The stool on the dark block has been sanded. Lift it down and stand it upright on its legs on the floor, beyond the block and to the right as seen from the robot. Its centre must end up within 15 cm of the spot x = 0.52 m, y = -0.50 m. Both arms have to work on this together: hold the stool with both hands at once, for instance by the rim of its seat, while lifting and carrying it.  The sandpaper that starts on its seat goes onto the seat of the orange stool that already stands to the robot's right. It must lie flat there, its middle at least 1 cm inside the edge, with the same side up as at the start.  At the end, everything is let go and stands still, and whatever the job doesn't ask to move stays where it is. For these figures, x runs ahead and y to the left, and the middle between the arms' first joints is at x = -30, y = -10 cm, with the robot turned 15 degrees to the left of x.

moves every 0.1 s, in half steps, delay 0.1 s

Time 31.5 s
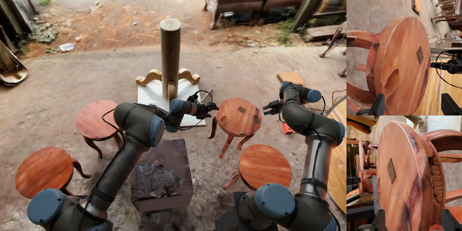C557 R668796448410543490543590506072 L579773431581553524550415517073

L427382436496486513500
L426396429497488512500
L432414431497488510500
L444436441500490508500
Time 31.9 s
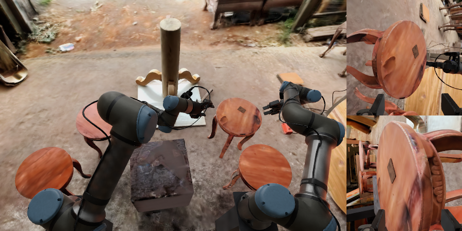C557 R668796448410543490543590506072 L566755419575560530555420523073

L463460461498494506500
L486480484
L497492495
L502496501
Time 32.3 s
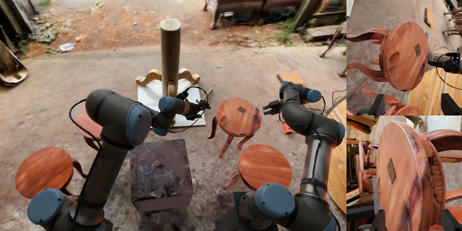C557 R668796448410543490543590506072 L561750414572562531557421525073

L502496501
L502496501
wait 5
R500498500499500498500
R499488502500498492500
R499476504499494481500
R497460510502492471500
R496450507500492463500
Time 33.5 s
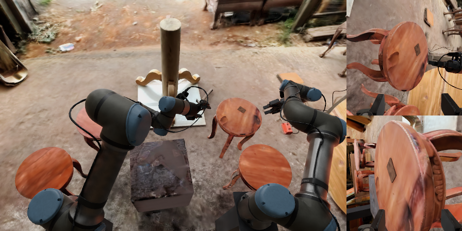C557 R668792448415552488551586507072 L561750414572562531556421525073

R495442505503496459500
R496438501504498455500
R496436499506502456500
R495436495508504458500
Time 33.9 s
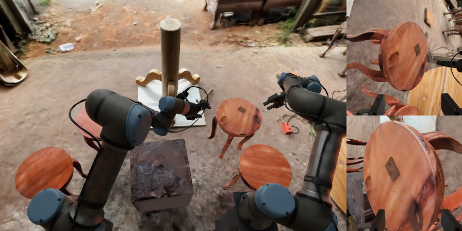C557 R667782449432573488572569510072 L561749414572562531556421525073

R496442493508506465500
R496454493506506473500
R497470495505504483500
R499486498502502492500
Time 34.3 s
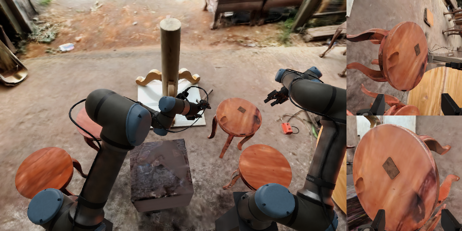C557 R667773447446584494584554509072 L561749414572562531556421525073

hold
hold
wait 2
R491510502501494496500
R470530504506482487500
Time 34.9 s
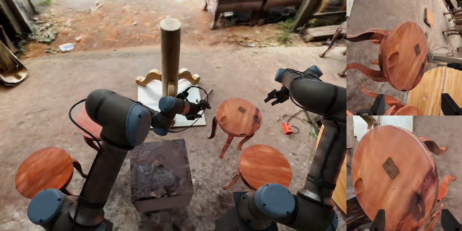C557 R667773447448585494584553510072 L561749414572562531556421525073

R443556509511464474500
R420574511518448466500
R409578514522438458500
R405574513523434455500
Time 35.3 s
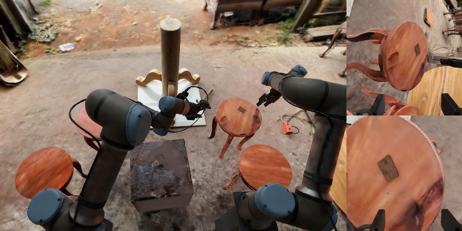C557 R654785449467594490586534538072 L561749414572562531556421525073

R409560512524438453500
R418542512522444458500
R433526508519456468500
R459512505512470480500
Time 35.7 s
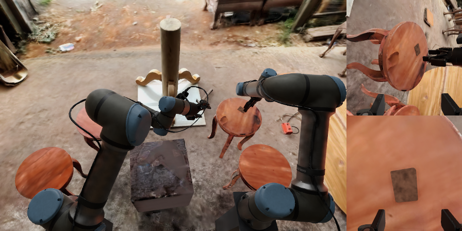C557 R639794451496600497571505570072 L561749414572562531556421525073

R481504501507486491500
R496498501
hold
hold
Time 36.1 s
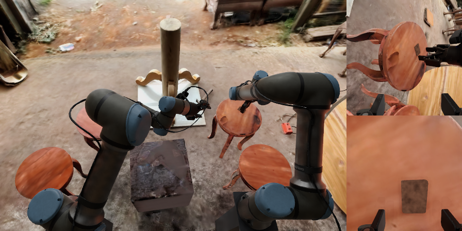C557 R637795451500600500567500574072 L561749414572562531556421525073

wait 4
R499504504500500500492
R496508507500500500492
R495510509500500500492
R495512505
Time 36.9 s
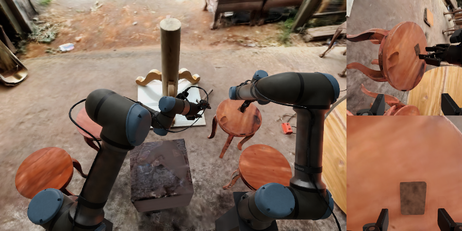C557 R637795452500600500567500574064 L561749414572562531556421525073

R497512503
R495512503
R496510505
R496510505
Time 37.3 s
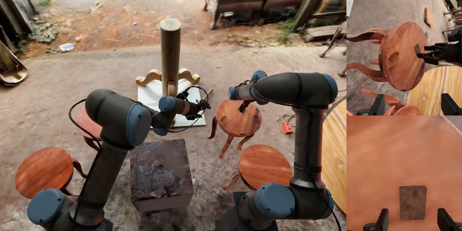C557 R636796453500600500567500574064 L561749414572562531556421525073

R497510503
R498510501
R498508501
R497508503
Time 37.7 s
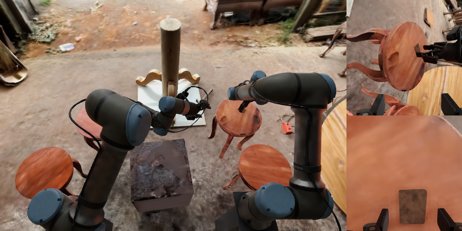C557 R636797454500600500567500574064 L561749414572562531556421525073

R498506499
R498508499
R501508498
R500510500
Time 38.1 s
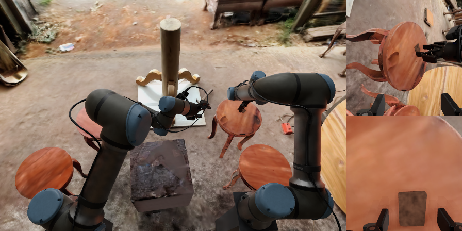C557 R635798454500600500567500574064 L561749414572562531556421525073

R501510498
R500510500
R501510498
R501510498
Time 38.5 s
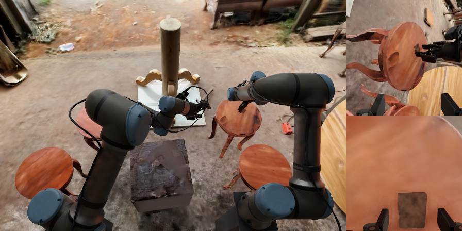C557 R635799454500600500567500574064 L561749414572562531556421525073

R500506500
R501506498
R501504498
R501504498
R501504498
R501504498
R501504498
R501504498
R501504498
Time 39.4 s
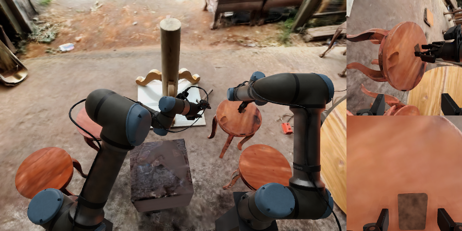C557 R635800454500600500567500574064 L561749414572562531556421525073

hold
hold
R500500500500500500460
R500500500500500500460
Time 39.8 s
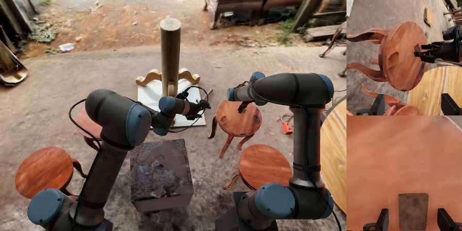C557 R635800454500600500567500574063 L561749414572562531556421525073

R500500500500500500461
R500500500500500500477
R500500500500500500489
R500500500500500500489
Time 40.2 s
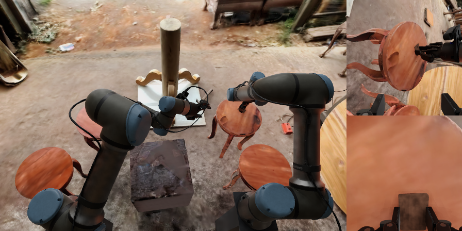C557 R635800454500600500567500574035 L561749414572562531556421525073

R500500500500500500489
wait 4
R500488500
R500476500
R500464500
R499464502
R499476502
R499488502
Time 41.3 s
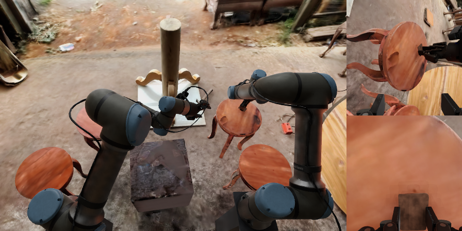C557 R635795454500600500567501574035 L561749414572562531556421525073

R500496500
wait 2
R504498493
R512502472500502500490
R523504440500504500490
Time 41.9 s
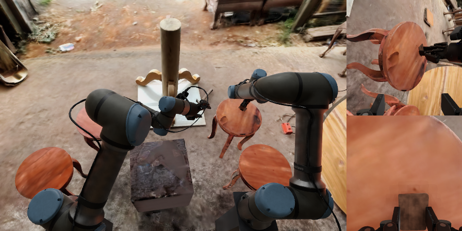C557 R636794452500600500567501574035 L561749414572562531556421525073

R535508406500508500490
R541506376500508500490
R544506350500510500490
R543500331501510498490
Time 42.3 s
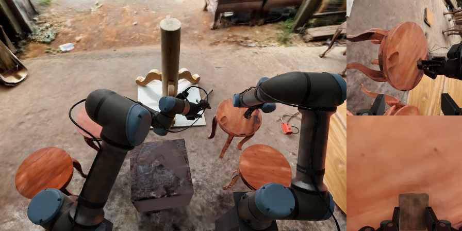C557 R642796432500600499571501571034 L561749414572562531556421525073

R541496318501510498490
R535490310500510500490
R528486311502510501490
R520482319502510501490
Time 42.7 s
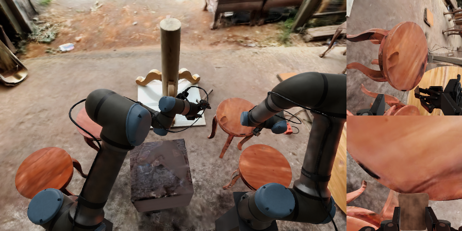C557 R649795398500600499575501566034 L561749414572562531556421525073

R513480335500508500490
R508480361500508500490
R504482391500506500490
R502488432
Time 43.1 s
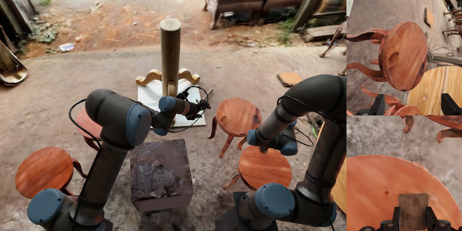C557 R650791371500600500578500562034 L561749414572562531556421525073

R502494471
R502498494
hold
hold
